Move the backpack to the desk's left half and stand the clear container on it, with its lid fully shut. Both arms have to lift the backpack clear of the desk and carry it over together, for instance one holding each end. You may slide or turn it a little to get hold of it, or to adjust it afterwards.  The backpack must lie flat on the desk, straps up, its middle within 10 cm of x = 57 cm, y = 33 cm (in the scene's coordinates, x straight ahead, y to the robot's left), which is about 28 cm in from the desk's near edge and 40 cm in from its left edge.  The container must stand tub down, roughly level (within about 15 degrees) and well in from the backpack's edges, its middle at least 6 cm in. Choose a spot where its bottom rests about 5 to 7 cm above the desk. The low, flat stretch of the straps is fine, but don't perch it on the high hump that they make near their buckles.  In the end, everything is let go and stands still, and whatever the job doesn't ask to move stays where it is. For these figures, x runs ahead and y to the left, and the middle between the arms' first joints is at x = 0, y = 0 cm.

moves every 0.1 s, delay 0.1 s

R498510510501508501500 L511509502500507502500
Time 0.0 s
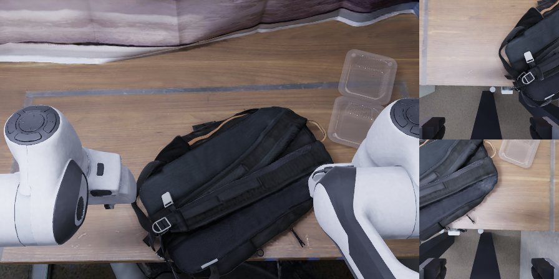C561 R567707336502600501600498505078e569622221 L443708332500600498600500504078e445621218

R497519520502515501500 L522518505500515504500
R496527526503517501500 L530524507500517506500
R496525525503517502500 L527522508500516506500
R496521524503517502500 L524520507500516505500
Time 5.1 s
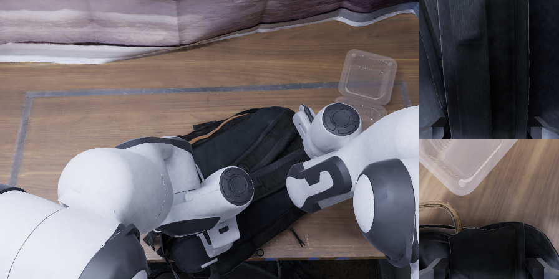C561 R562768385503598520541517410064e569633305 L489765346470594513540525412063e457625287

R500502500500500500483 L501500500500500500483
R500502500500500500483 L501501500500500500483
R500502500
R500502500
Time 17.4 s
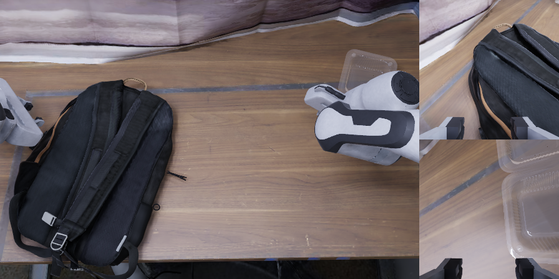C561 R575759406474592529587536467047e598640305 L394754407547581535561498421037e401646298

R531502495501499502500 L490503518505504492494e475527502
R531502496502499503495 L490503518505504492487e474530501
R532502496502498503495 L488505518505505493500
R533502495502498502495 L490505518505505493494
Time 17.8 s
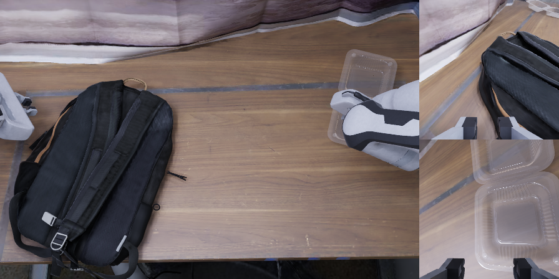C561 R589760404471591531587538469043e608642301 L390757414558573536555498417022e393657300

R531501496 L492502520505505493487
R528501497501499502500 L491502518504505493500
R516500498 L493501512503503495506e486527500
R513499499501499501496 L494501510503502497487e487524498
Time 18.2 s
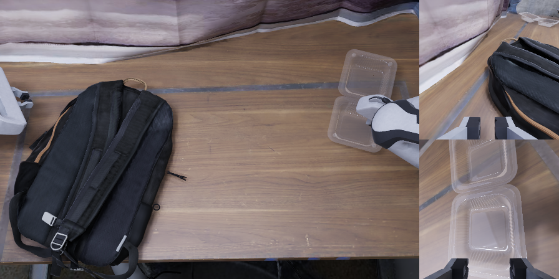C561 R603762402469590532587540470038e615645297 L386759421567565536549498413013e388669303

R512499498501499501500 L494499508503502497487
R514500498 L494500508502502496500
R513501498501499501505 L496499509502502497500
R508499500 L497499507
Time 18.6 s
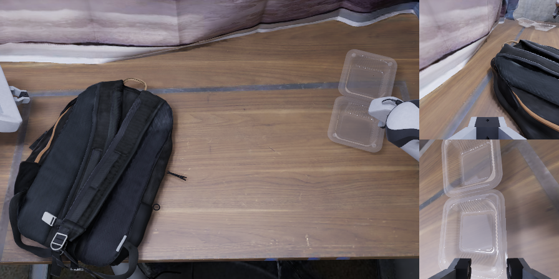C561 R609762402468589533586542471032e619647295 L384760423571561536546498411000e385678303

R505498500 L497498505502501498500e493515497
R505499499 L496498504e492516496
R506499499501500501500 L494499504502501498500
R506499500 L496498504
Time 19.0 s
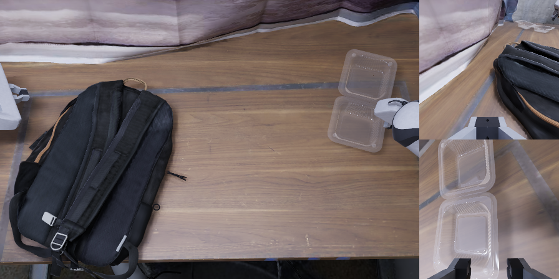C561 R612762401468589533586542472033e620648294 L383761425572559536545499411000e384683303

R506499500 L499496506502501498500
R502499500 L499498504
R499498501 L498499501
R498498501 L498496500
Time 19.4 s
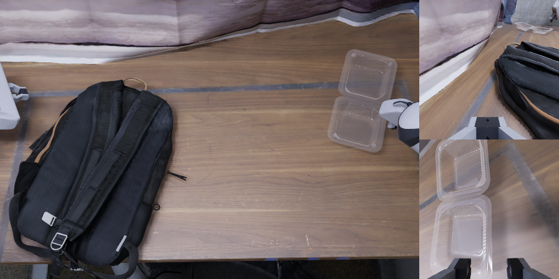C561 R614763401467588534586543472033e622648294 L383762426574558536544499410000e384686304

R498499500 L499495501
L498496500
L499497500
L499497500
L499496500
L499496500
L499496500
L499496500
L499496500
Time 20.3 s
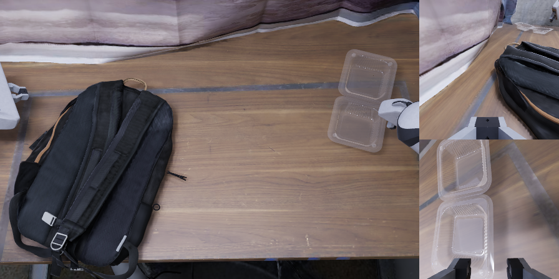C561 R614763401467588534586543472033e621648294 L383761427574557536544499410000e384686304

L499498500
hold
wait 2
R496512505
R492522509
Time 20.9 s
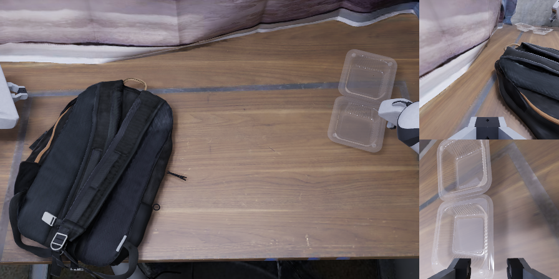C561 R613763401467588534586543472033e621649294 L383761426574557536544500410000e384686304

R492523510
R495518509
R499512506
R497513507
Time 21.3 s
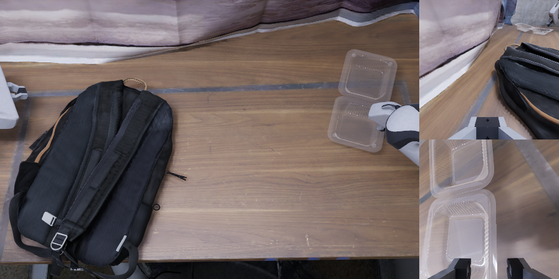C561 R610770404467588534586543472033e622654299 L383761426574557536544500410000e384686304

R497512506
R498509505
R499507503
R498508504
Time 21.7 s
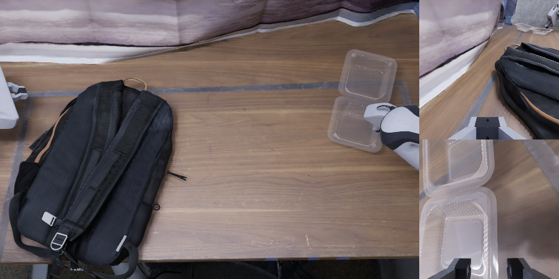C561 R609774406467588534586543472033e622657302 L383761426574557536544500410000e384686304

R498508504
R499508504
R499507504
R500505503500501500495
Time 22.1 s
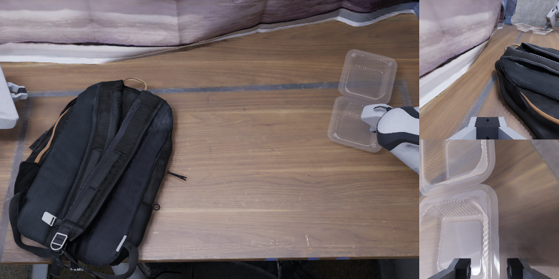C561 R608777407467588534586543472033e622658303 L383761427574557536544500410000e384686304

R500503502500501500495
R501502501500500500494
R500501501500500500494
R500501501500500500494
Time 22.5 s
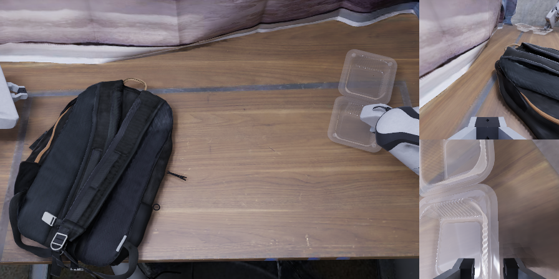C561 R608777407467588534586543472020e622659304 L383761427574557536544500410000e384686304

R500501501500500500495
R500501501500500500494
hold
hold
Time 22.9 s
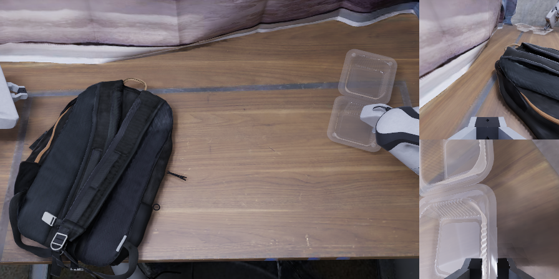C561 R608777407467588534586543472012e622659304 L383761427574557536544500410000e384686304

hold
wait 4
R500492500
R500483500
R493474499
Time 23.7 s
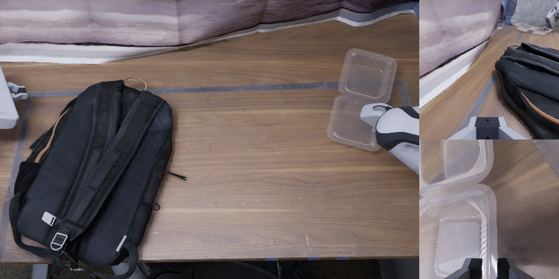C561 R608776408467588534586543472012e621658304 L383761427574557536544500410000e384686304

R486471498
R478473498
R476474498
R486484498
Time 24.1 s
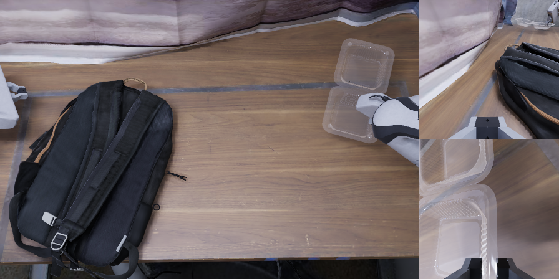C561 R601765407466588534586543472012e618651301 L383761427574557536544500410000e384686304

R496494498
R503502499
R502501500
hold
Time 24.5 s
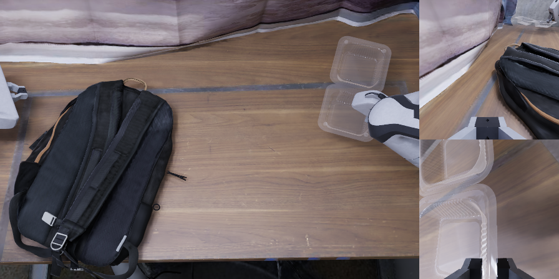C561 R599763407466588533586543472012e616648300 L383761427574557536544500410000e384686304

hold
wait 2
R485497499500498499500
R470495499500496500500
R461493500500495500500
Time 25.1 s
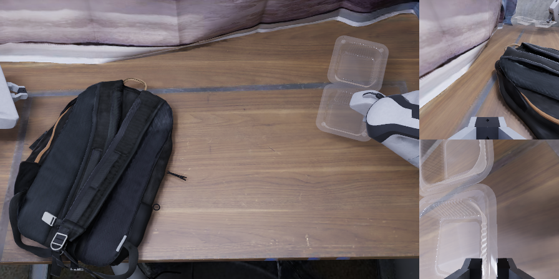C561 R595762407466588533586543474012e615648301 L383761427574557536544500410000e384686304

R478495500
R481497499500498500500
R473497498500496500500
R462495499500495500500
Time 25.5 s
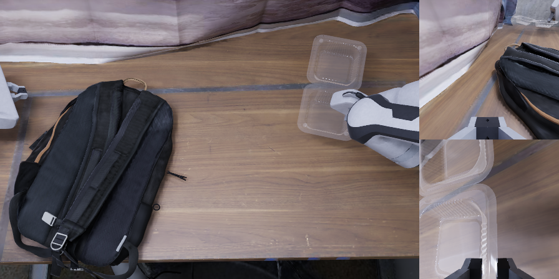C561 R584761406464588531588543479012e611646302 L383761427574557536544500410000e384686304

R476495500
R480496500500498500500
R475496499500496500500
R463495499500495500500
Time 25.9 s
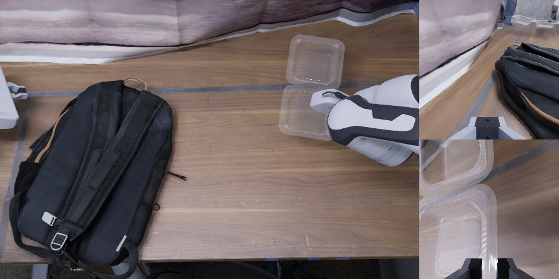C561 R572759406462588529589543484012e606644304 L383761427574557536544500410000e384686304

R476496500
R480496500500498499500
R475497499500496500500
R463495499500495500500
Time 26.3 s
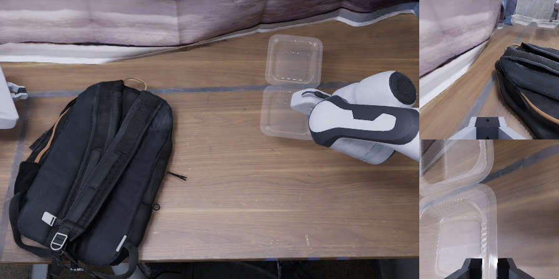C561 R560757406461588527589543489012e602643306 L383761427574557536544500410000e384686304

R476495500
R481496500500498499500
R475497499500496500500
R463496499500495500500
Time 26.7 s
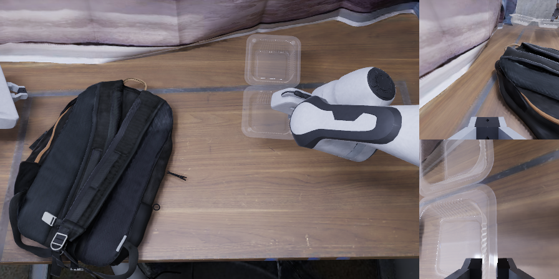C561 R548755405459588525590543494012e597642307 L383761427574557536544500410000e384686304

R476496501
R481496501500497499500
R475496500500496499500
R463495500500495500500
